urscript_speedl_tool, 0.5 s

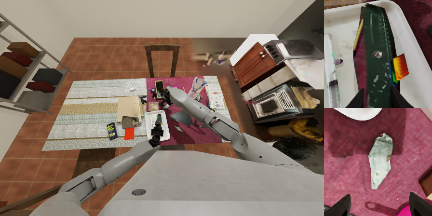R 57 810 389, 3 100 3, -66 0 75, 62. L -36 834 154, 7 70 71, 99 0 -10, 27. Base. Head 0 68. Camera 904, 0 93 38, 100 0 0

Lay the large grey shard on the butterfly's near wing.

speedl(in_tool([0.001, -0.001, 0.001, 0.00, 0.00, 0.00]), a=5) # right
rq_move(78) # right
speedl(in_tool([-0.019, 0.002, 0.018, 0.02, 0.00, -0.02]), a=5) # left
rq_move(255) # left
set_base([0.000, 0.000, 0.000])
set_head([0.00, 0.00])
